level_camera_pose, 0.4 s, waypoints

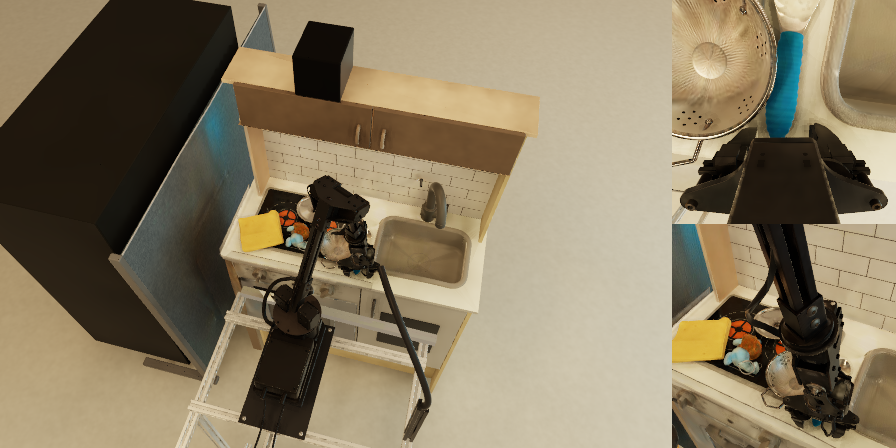R 55 1142 639, 2 98 17, 100 0 -9, 41. Camera 1156, 0 82 57, 100 0 0
R514786410502598517600500491041

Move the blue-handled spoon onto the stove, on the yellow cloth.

R514785411502598518599500490040
